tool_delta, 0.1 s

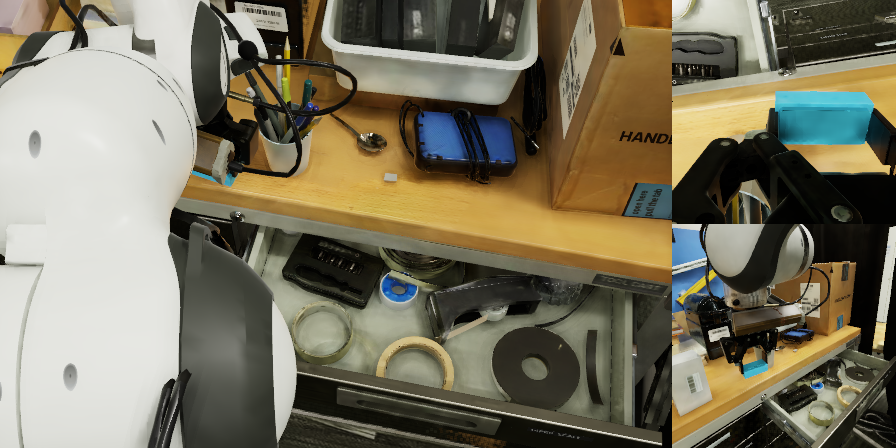R -154 777 605, 3 100 8, -93 -1 37, 63. Camera 839, 0 84 55, 100 0 0

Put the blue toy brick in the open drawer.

R500498500500500500460
